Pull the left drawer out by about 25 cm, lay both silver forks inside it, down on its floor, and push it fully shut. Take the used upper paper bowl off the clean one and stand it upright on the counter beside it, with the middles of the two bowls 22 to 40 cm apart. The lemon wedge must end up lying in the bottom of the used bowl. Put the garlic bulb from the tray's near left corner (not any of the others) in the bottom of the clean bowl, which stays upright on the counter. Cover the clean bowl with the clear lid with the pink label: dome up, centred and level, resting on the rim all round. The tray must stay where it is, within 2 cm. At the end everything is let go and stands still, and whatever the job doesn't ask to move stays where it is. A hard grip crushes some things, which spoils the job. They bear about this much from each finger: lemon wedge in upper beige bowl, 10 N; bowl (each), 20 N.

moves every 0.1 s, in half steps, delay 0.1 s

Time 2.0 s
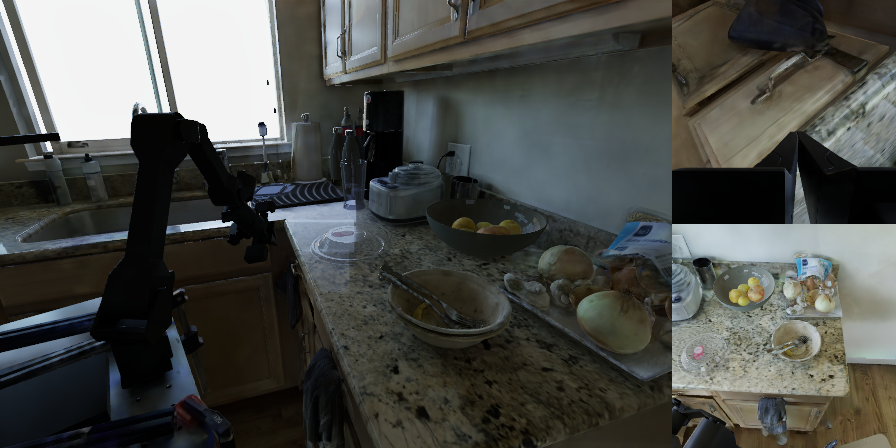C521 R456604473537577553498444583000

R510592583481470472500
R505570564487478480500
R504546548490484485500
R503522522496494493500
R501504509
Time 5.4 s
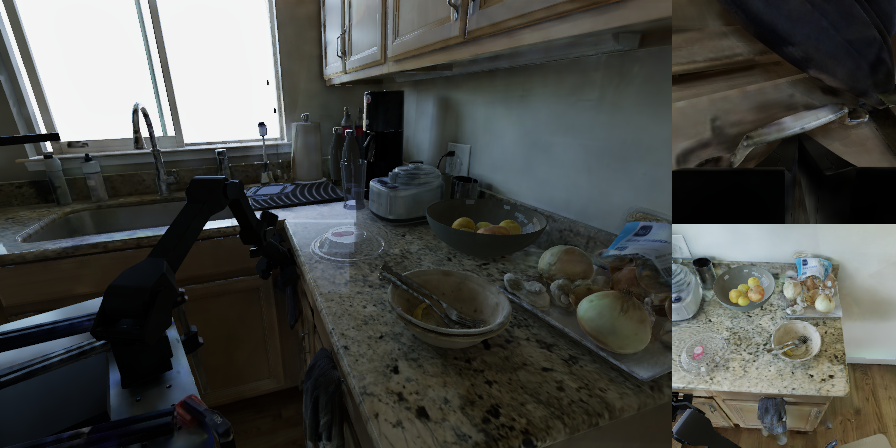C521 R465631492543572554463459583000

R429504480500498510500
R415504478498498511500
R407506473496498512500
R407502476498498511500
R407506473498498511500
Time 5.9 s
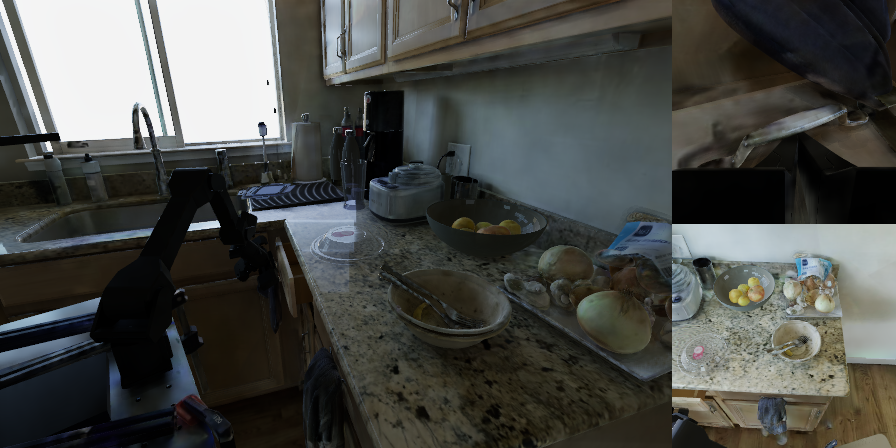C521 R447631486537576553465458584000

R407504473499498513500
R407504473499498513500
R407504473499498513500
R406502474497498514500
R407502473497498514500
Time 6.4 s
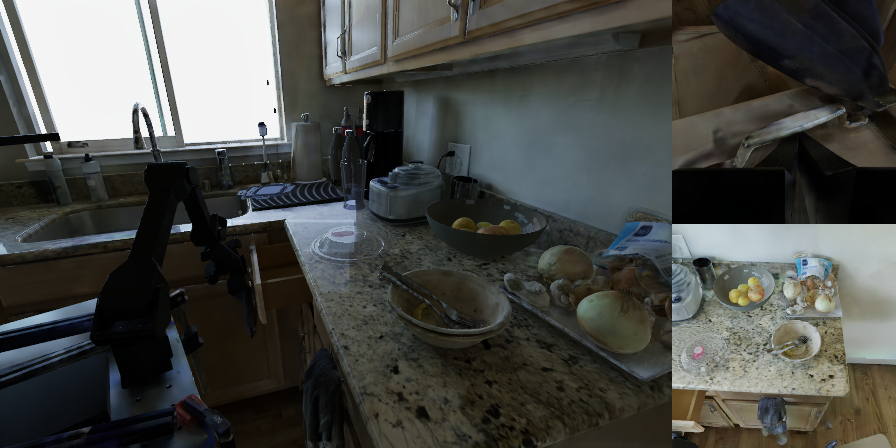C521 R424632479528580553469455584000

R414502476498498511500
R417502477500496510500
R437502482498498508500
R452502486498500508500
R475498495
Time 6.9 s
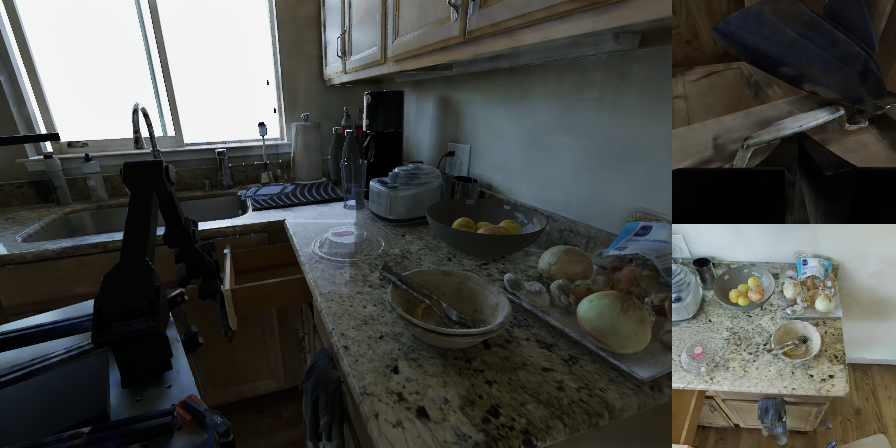C521 R406632474521583552472454584000

R493500497
hold
hold
R499496503
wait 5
R501474502
R501450502
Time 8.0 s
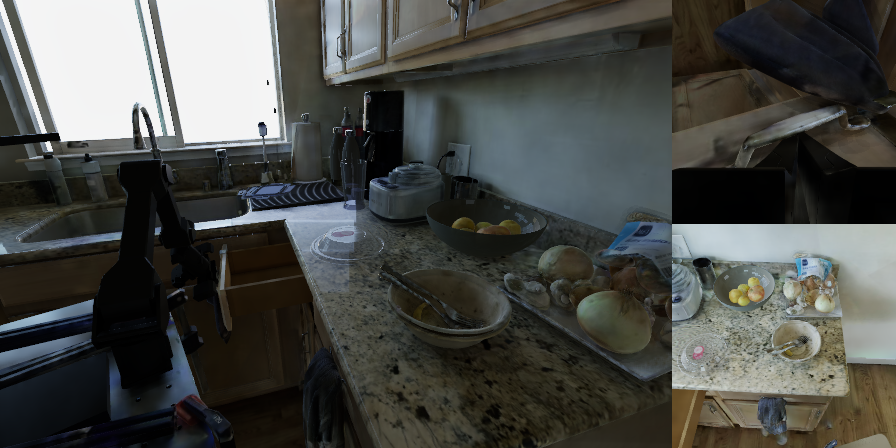C521 R405632474520584551473454585000

R501412494494508509500
R502388489488516518500
R509376482487526528500
R518378473487536531500
R547392459491556533540
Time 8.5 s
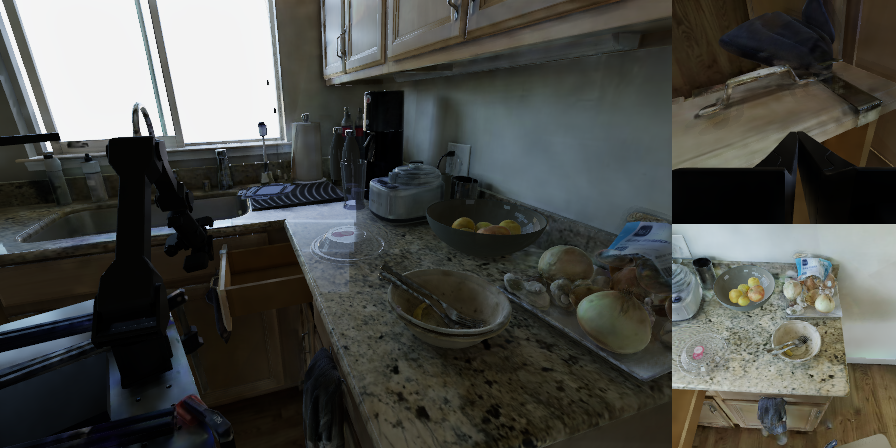C521 R406605471513590541494459591000

R571406447494572533540
R591424438496584534537
R599432436499590534516
R603436435500592532500
R603440435501592531500
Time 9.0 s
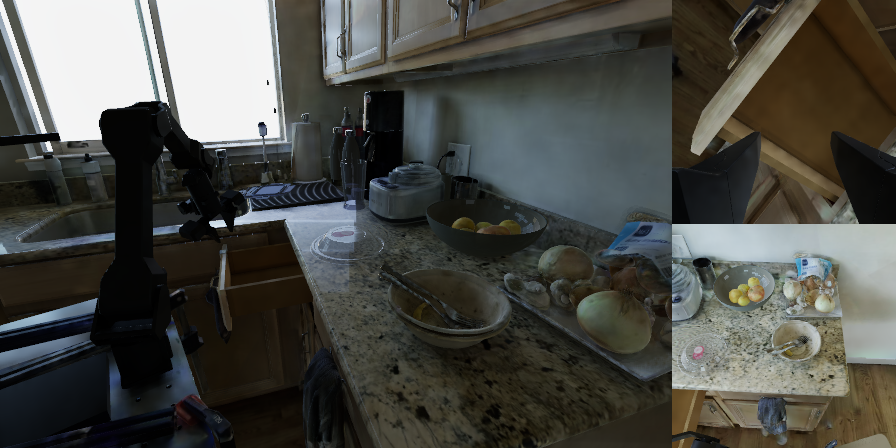C521 R427585457513595530565469570045

R606448431502592528500
R609456429502592525500
R613466428505590521500
R615472427505590518500
R616480424506590513500
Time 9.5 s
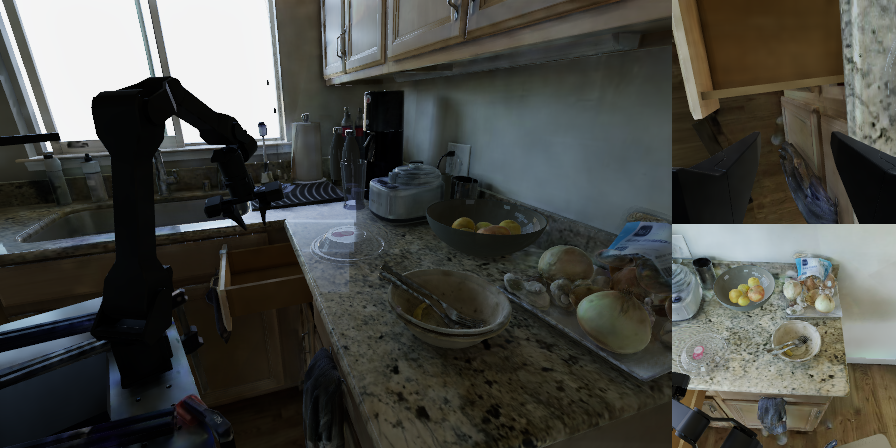C521 R451574442514596522598484508045

R614488426505588511500
R614496426506586508500
R616498424506584506500
R617500423505584504500
R618498425505586504500
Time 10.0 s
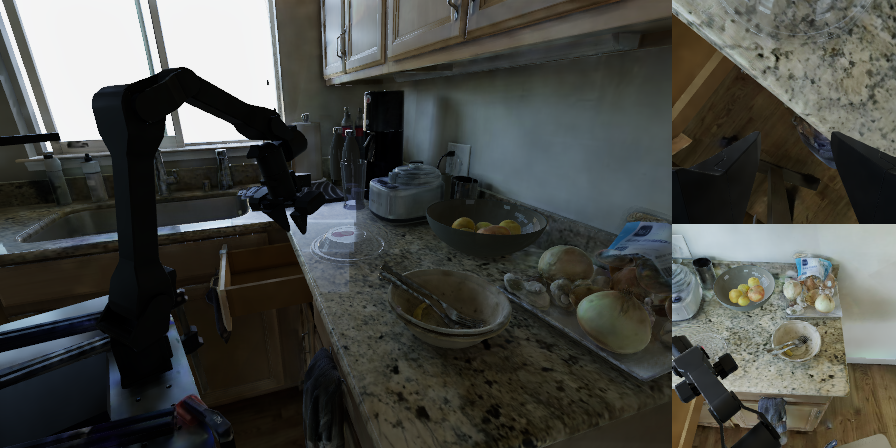C521 R483572422522597513573493432045

R618496425506586506500
R616498424506584506500
R616498424506584506500
R616498424506584506500
R614498426505584504500
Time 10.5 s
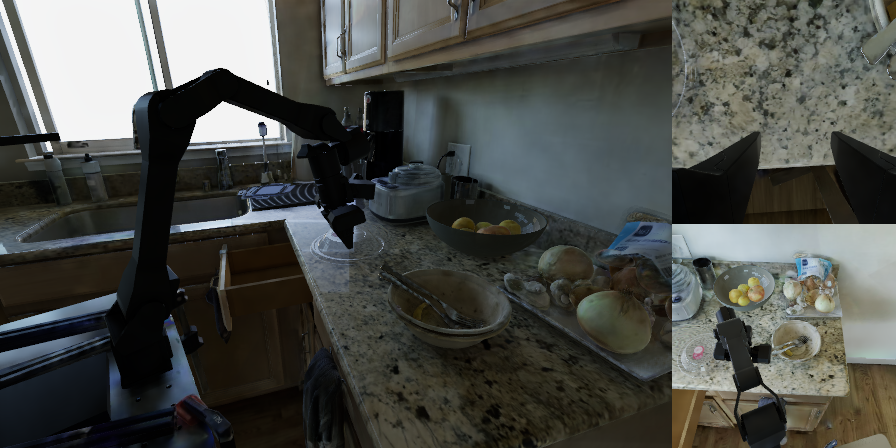C521 R512572404522598500509498400045

R614498426505586504500
R606498431505580504500
R598496434505572504500
R568496454504550502500
R545496470503534501500
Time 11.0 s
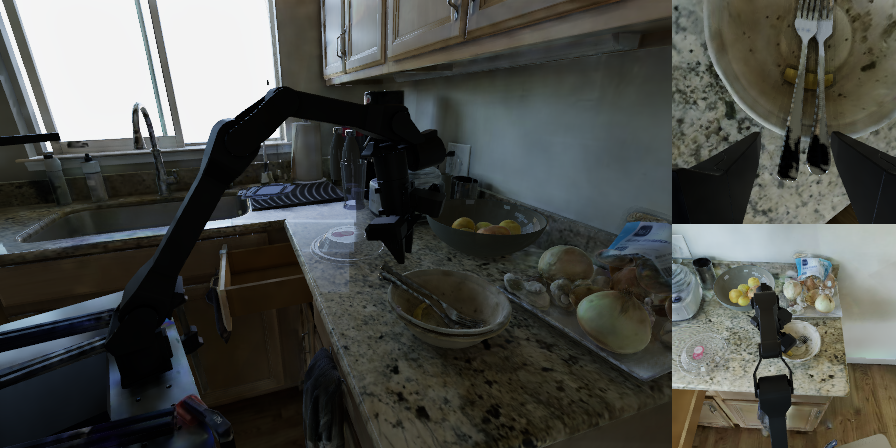C521 R536572387516598491447501415045

R519500489501516502500
R507500496501506502500
hold
hold
hold
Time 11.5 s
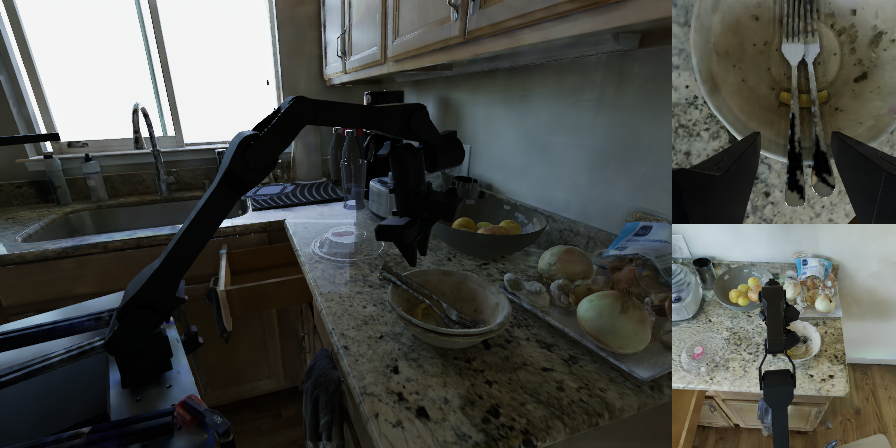C521 R539572386514599491442501419045

hold
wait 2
R505520497499500498475
R507540496499500498475
R508550494500500500487
R508546494500500500509
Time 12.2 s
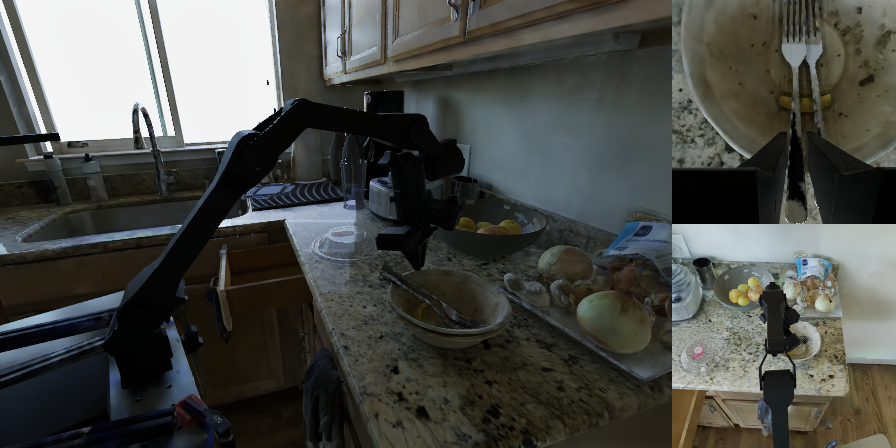C521 R540578385515598490442501419021

R507542496
R505538497
R507532496
R507528496
R503516498500500500479
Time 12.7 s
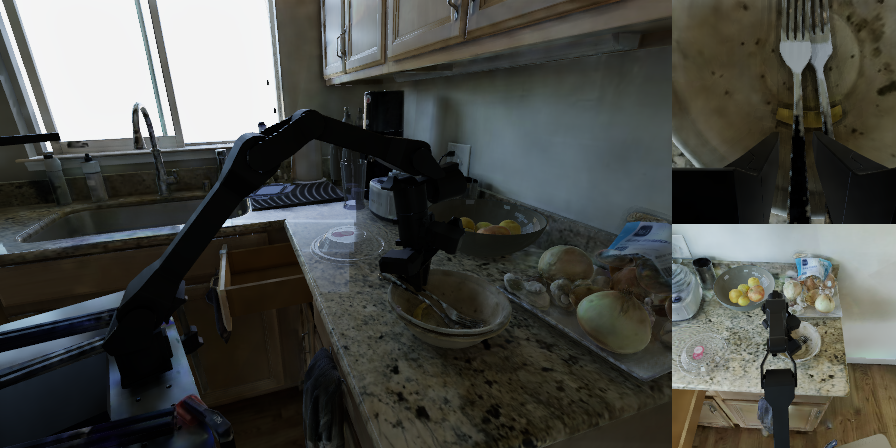C521 R541587384515598490442501419021

R501506502500498500479
R500500500500500500492
R500498500500500500493
R500500500500500500493
hold
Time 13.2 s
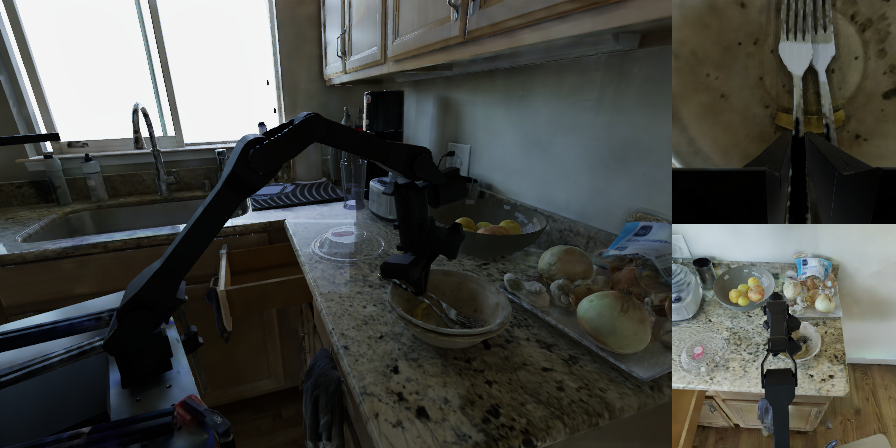C521 R541588384515598490442500418008

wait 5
R500474500
R500450500
R492416498
R481396493
R456408513501490497493
R431434534501478497493
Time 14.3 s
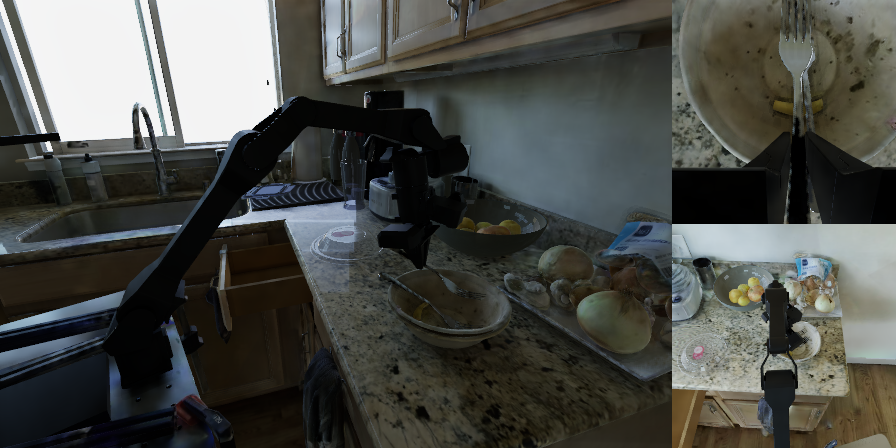C521 R537569384516598490443501418008

R407478563499466496493
R398502578498458494493
R394516586497456492493
R394514586497456492493
R391512585500456493493
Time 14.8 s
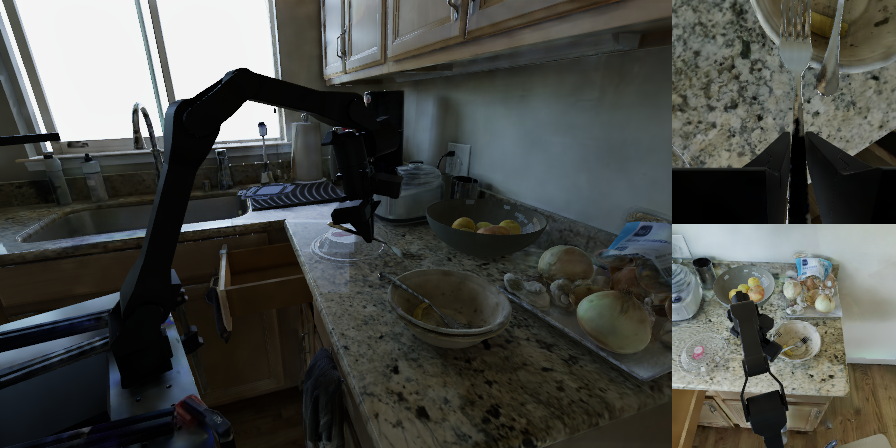C521 R512567403523597496475502403008

R391512585500456493493
R391512585500456493493
R393512584499456491493
R391510585499456491493
R393510584497456492493
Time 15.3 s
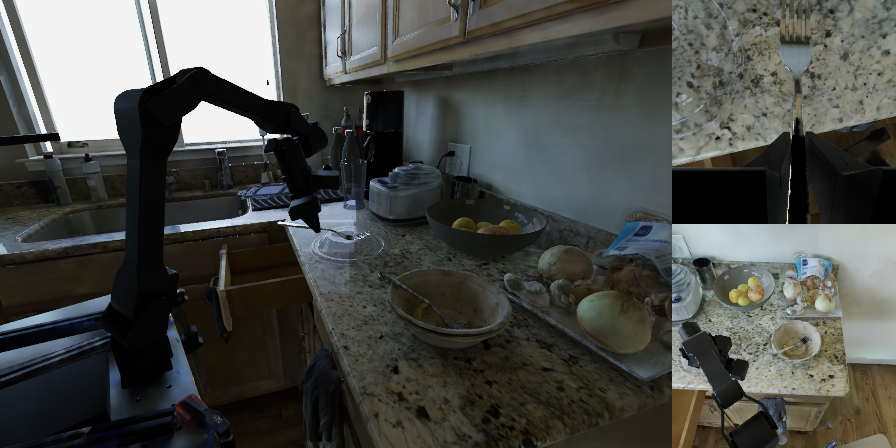C521 R485570424529595506514502401008

R391508585498456494493
R391510585500456493493
R391510585500456493493
R392510587499456491493
R391508585499456491493
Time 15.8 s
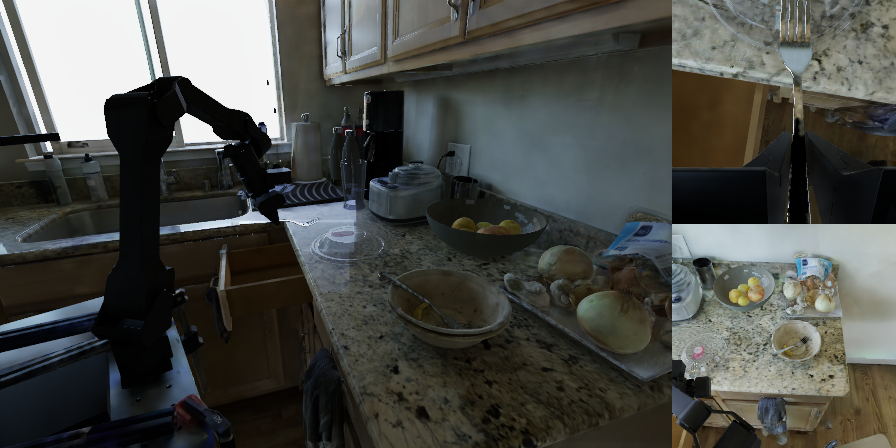C521 R457573445531594516550499413008

R391508585499456491493
R397520587498458494493
R401534586498460494493
R424568578496470498493
R447596572494478502493
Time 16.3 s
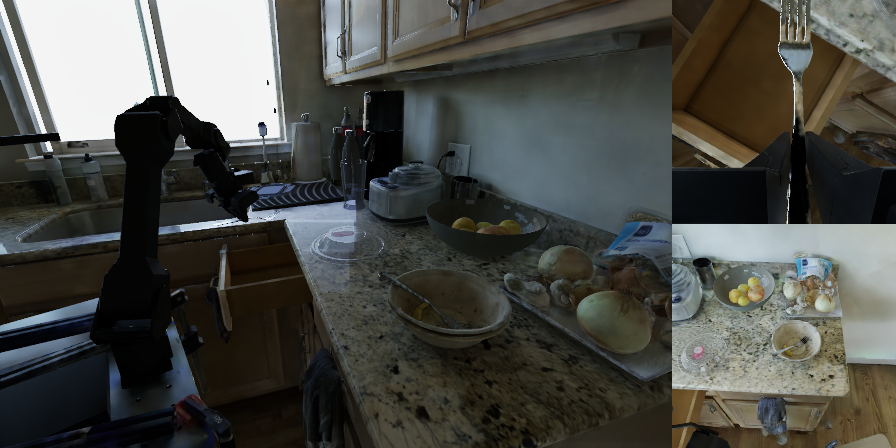C521 R432581466528593525577494436008

R478618556493490504493
R492626546492496506493
R512618540497500502493
R524612539502500499493
R538598535508500494493
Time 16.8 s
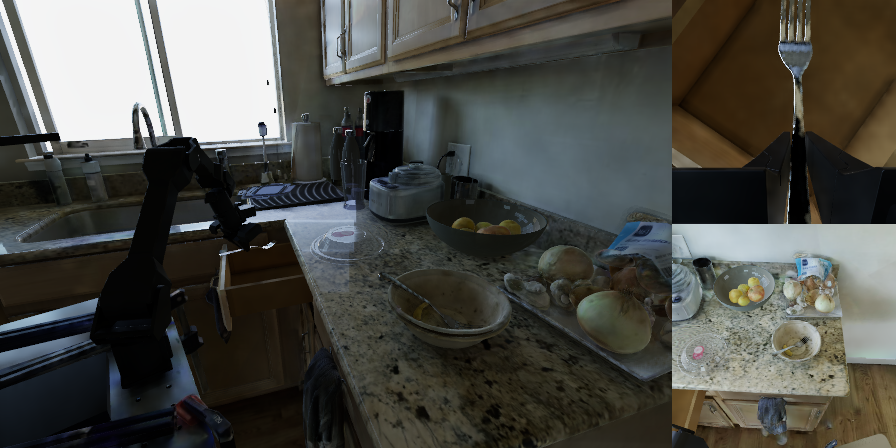C521 R431609476525594522579493439008

R548586532515500490493
R553578529515500487493
R557576527517500486493
R545568523514500488493
R537562519510500491493
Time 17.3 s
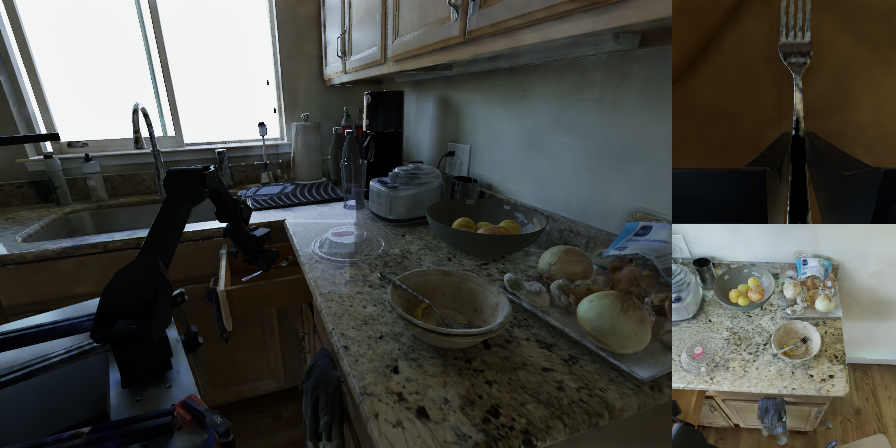C521 R444632483534588534579494439008

R520546515508500494493
R512538511507500496493
R505520504503500498514
R502504503502500499513
R500498500500500500512
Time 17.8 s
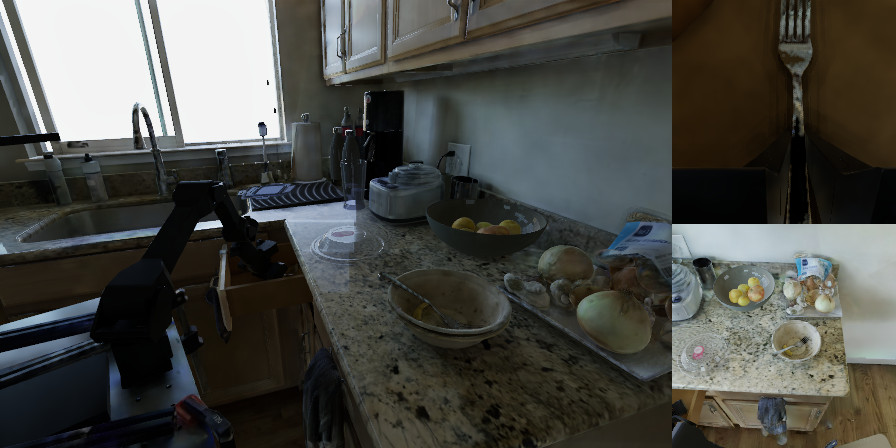C521 R447640485536585537578494438023

hold
hold
hold
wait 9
R494476494
R489450491
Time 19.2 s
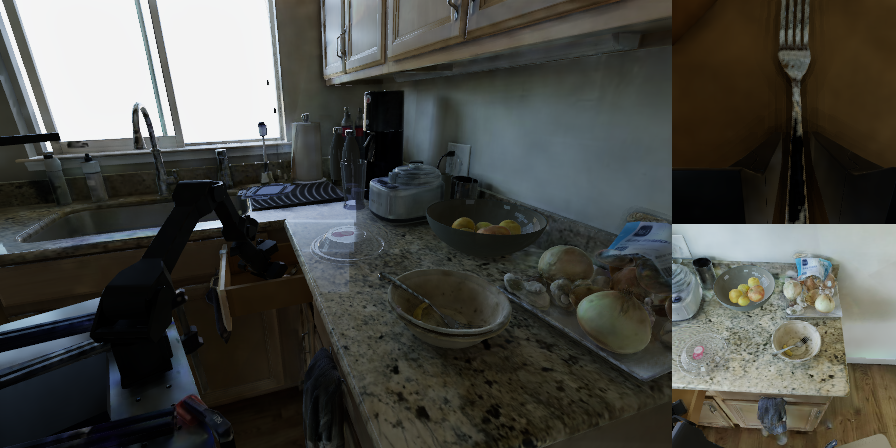C521 R447638484536585537579493438018

R472416483497500502500
R463394477494500506500
R459382472490500509500
R455378470488500511500
R478378457486498512500
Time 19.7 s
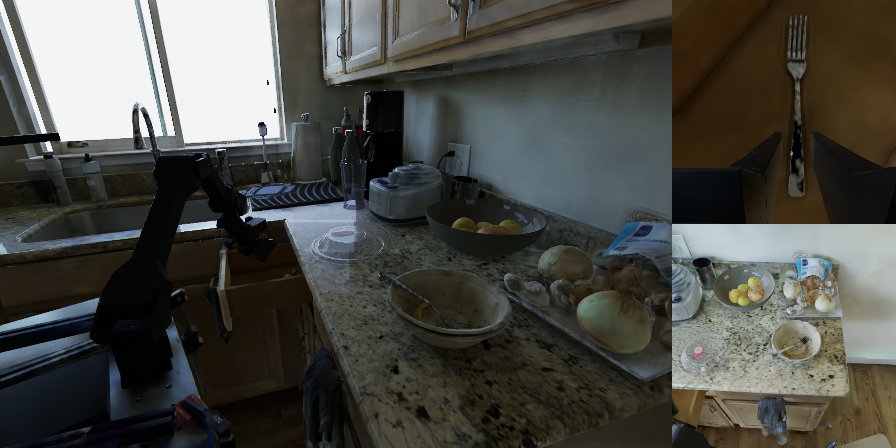C521 R438612479532589531579493439018

R499380445488496511500
R539398433491494511527
R564416423491492511527
R579430417491492511515
R584432417492494510500
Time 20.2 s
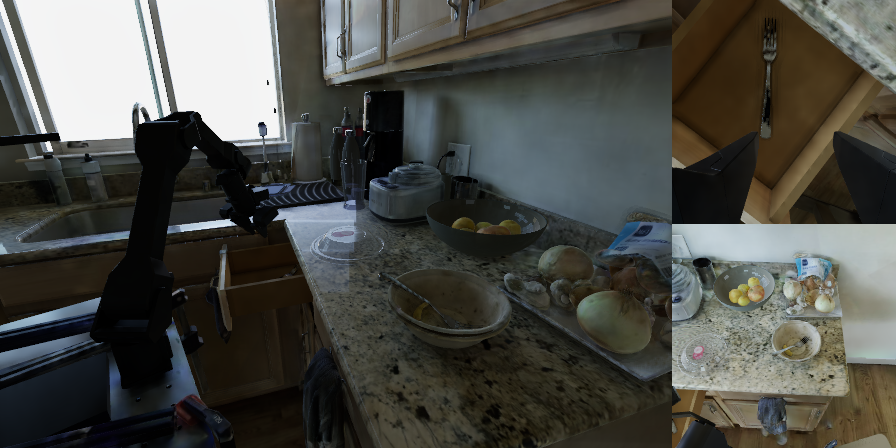C521 R448587463521595525582497443048

R587440415492504510500
R592446414495512511500
R595458409495524511500
R598468405497532509500
R599482404497542509500
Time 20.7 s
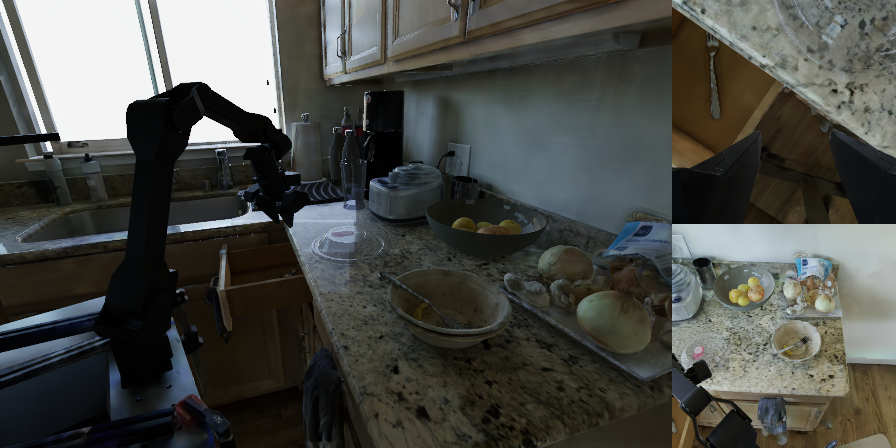C521 R469575444516597519576501435044

R599488407500550510500
R600496406498558508500
R599498404498562508500
R602500405498564508500
R602500405498564508500
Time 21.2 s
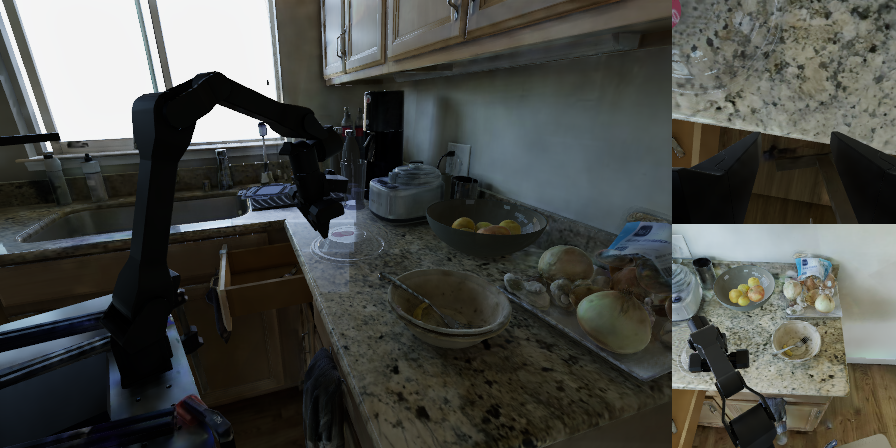C521 R494572420515598510538504407044

R602498405500562507500
R601500403500562507500
R601498403500564507500
R600498406498564508500
R595496409500560507500
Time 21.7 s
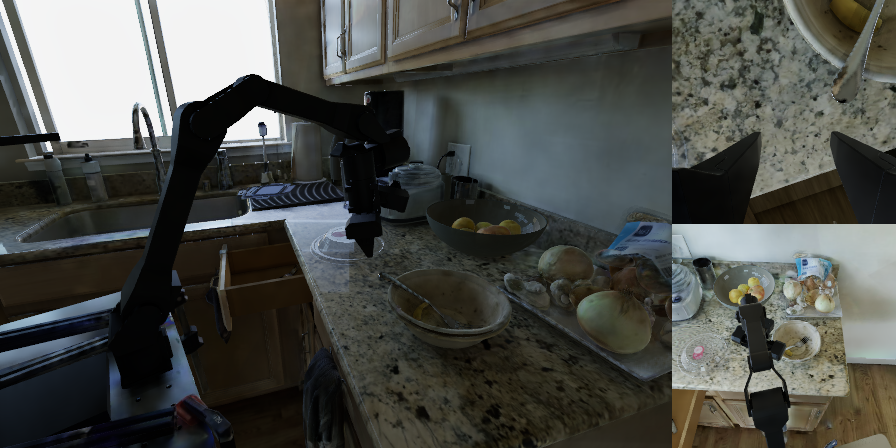C521 R520573397512599501483503401044

R592498411500556507500
R570496436501542504500
R547498456499530503500
R519500482498514501500
R507500493
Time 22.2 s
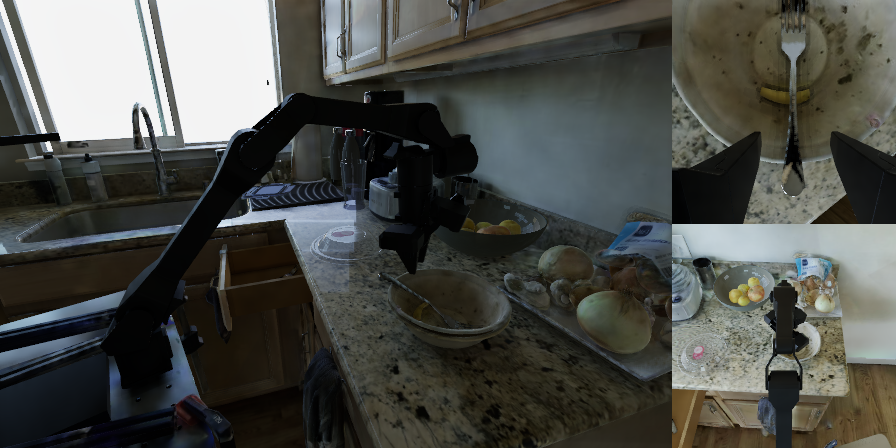C521 R537572380507600497447501415044

hold
hold
hold
hold
R503518501500498500480
R504540499500498500480
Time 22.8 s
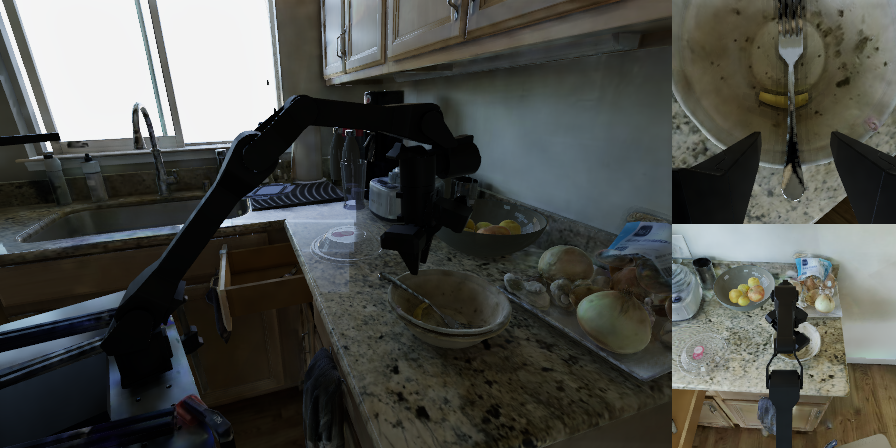C521 R537573380507600496447500415034

R506552498500498500490
R506550498500498500509
R505542497
R503536498
R503532501
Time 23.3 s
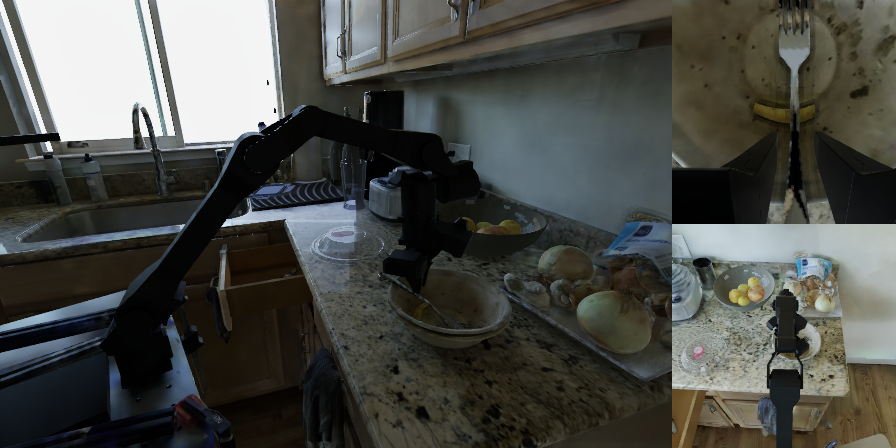C521 R539585379507600496448500415023

R503530501
R500518500501500502477
R500506500500500500477
R500500500500500500490
R499500498500500500494
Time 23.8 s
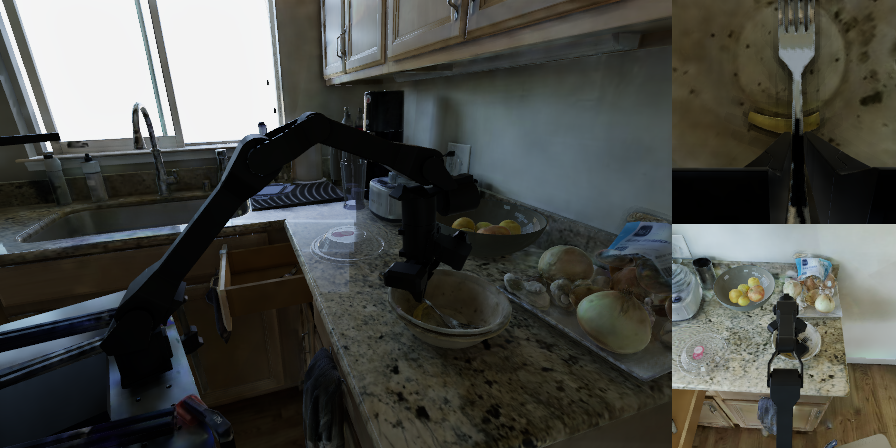C521 R539589379506600496448500415007

R499500498500500500494
R499500503500500500494
R501500497
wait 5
R501474502
R498450501
R493412497
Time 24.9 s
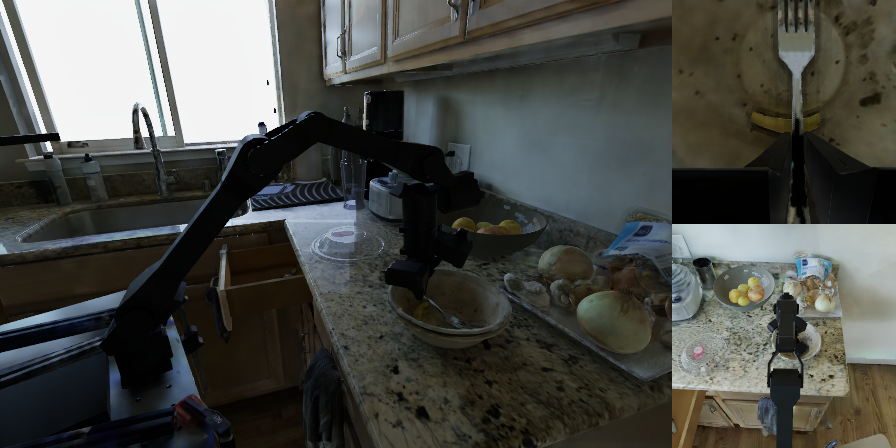C521 R539586379507600497448500415007

R485392496
R459408521503490498494
R434438542505480497494
R414478573506470494494
R402502588506464494494
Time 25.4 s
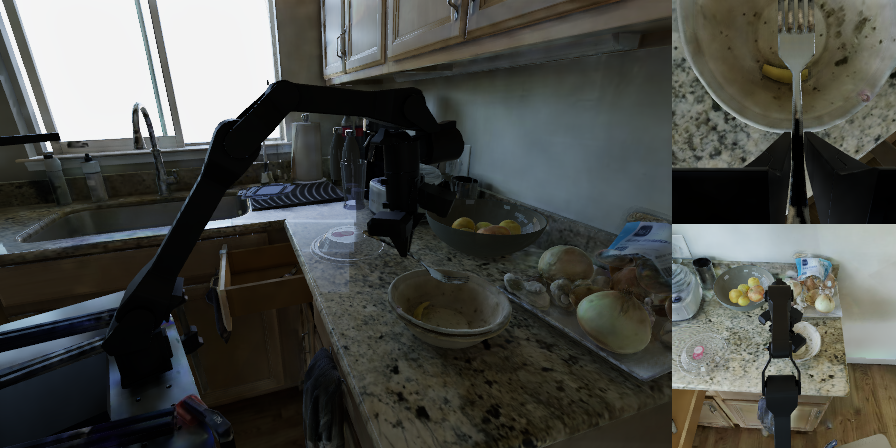C521 R527566386508600500458503409007

R396514592506462494494
R396514592507462493494
R396512592507462493494
R396510592508462494494
R396510592508464494494
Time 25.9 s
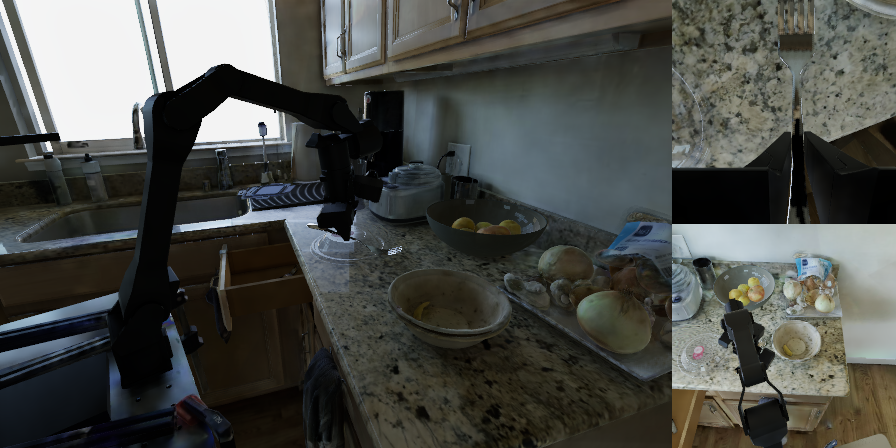C521 R503568408513599508488510401007

R394510593507462493494
R396512592507464493494
R392508594507462493494
R394508593508462494494
R396508592508464494494
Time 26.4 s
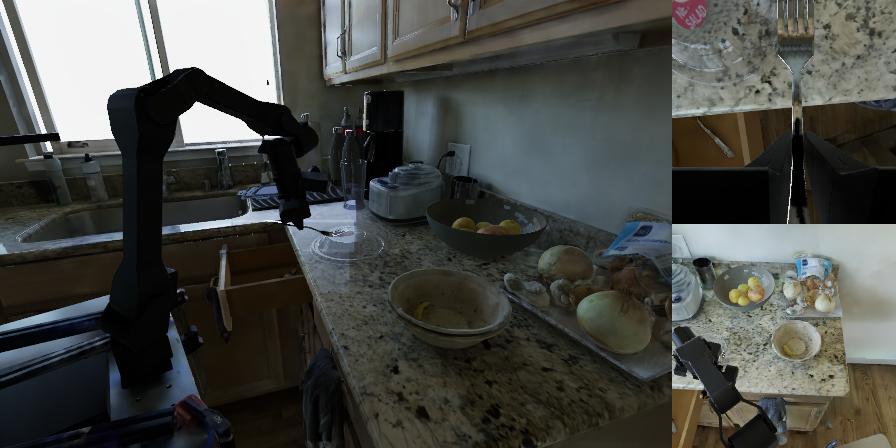C521 R474571433513597521524517404007

R394508593507464493494
R394506593507462493494
R396506592507462493494
R396508592508464494494
R397512594508464494494
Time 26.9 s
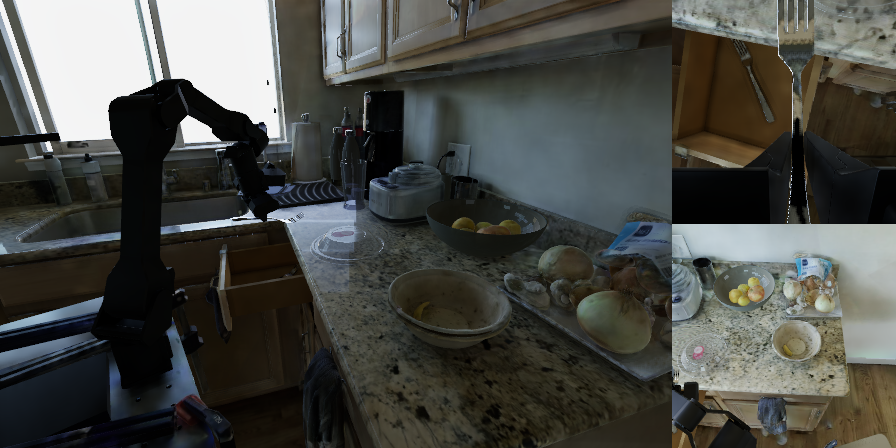C521 R450573454511595529551520416007

R397518594507464493494
R415550589504470495494
R433578584502476499494
R465608567496486505494
R485622553493494507494
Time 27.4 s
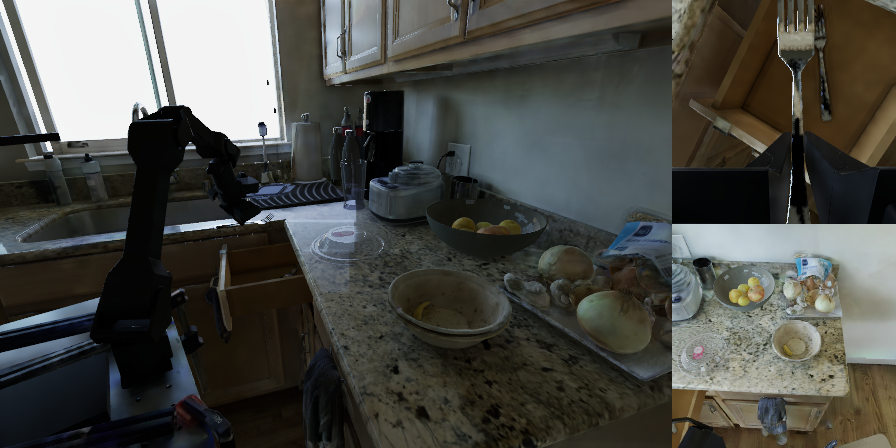C521 R428589476504594534572521434007

R503624544496498505494
R512620540
R523608535507500496494
R534596533512500489494
R542588530514500485494
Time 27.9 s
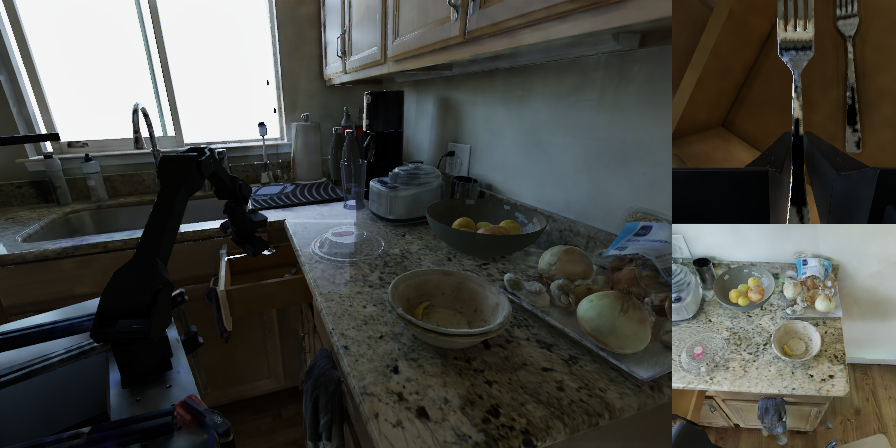C521 R432619485504593535572522434007

R545586527516500484494
R539576522515500487494
R531568518512500489494
R518550512507500493494
R514536510507500496494
